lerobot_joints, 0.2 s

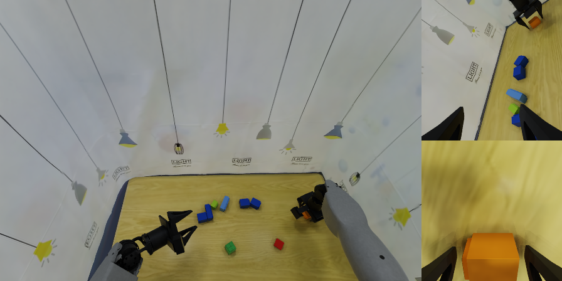R joints -7 -23 10 67 73 22 71, 505 -374 19, 0 0 -100, 92 38 0, 67. L joints -25 23 -6 -106 -29 -32 31, 399 121 227, 54 -81 -22, -67 -25 -70, 54. Torso joints -103. Base. Camera 157 60 931, 64 -1 -77, 0 -100 1
{"right_j1.pos": -7.3, "right_j2.pos": -22.7, "right_j3.pos": 9.7, "right_j4.pos": 67.3, "right_j5.pos": 72.8, "right_j6.pos": 21.6, "right_j7.pos": 71.0, "right_grip.pos": 74, "left_j1.pos": -25.2, "left_j2.pos": 22.8, "left_j3.pos": -6.0, "left_j4.pos": -105.9, "left_j5.pos": -28.9, "left_j6.pos": -31.8, "left_j7.pos": 31.0, "left_grip.pos": 60, "t1.pos": -103.5, "forward.pos": 0.0, "left.pos": 0.0, "turn_left.pos": 0.0}

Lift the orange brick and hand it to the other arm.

{"right_j1.pos": -7.6, "right_j2.pos": -22.6, "right_j3.pos": 9.7, "right_j4.pos": 66.9, "right_j5.pos": 72.8, "right_j6.pos": 21.8, "right_j7.pos": 71.1, "right_grip.pos": 28, "left_j1.pos": -25.2, "left_j2.pos": 22.8, "left_j3.pos": -6.0, "left_j4.pos": -105.9, "left_j5.pos": -28.9, "left_j6.pos": -31.8, "left_j7.pos": 31.0, "left_grip.pos": 61, "t1.pos": -103.5, "forward.pos": -0.1, "left.pos": -0.1, "turn_left.pos": 0.0}
